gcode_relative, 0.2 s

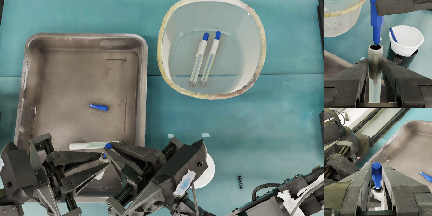R -73 79 239, 60 76 -25, 68 -65 -36, 11. L -86 105 178, 40 -85 -34, -88 -46 11, 14. Camera -157 -4 812, 26 0 -97, 1 -100 0

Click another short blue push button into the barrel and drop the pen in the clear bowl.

T1 G91 G1 X-0.8 Y0.5 Z-2.9 A0.0 B0.0 C0.0 S0.0
T2 G91 G1 X0.0 Y0.0 Z0.0 A0.0 B0.0 C0.0 S0.0
